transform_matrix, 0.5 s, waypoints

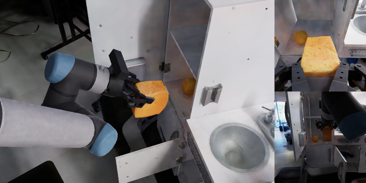R 644 239 152, 79 -22 -58, -28 -96 -1, 47. Camera 303 -251 807, 36 57 -74, 85 -53 0
matrix: 0.550 -0.280 0.787 0.644 -0.172 -0.960 -0.222 0.239 0.817 -0.013 -0.576 0.152; gripper: 0.047

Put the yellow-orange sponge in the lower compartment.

matrix: 0.405 -0.426 0.809 0.780 -0.258 -0.902 -0.346 0.213 0.877 -0.068 -0.476 0.110; gripper: 0.008
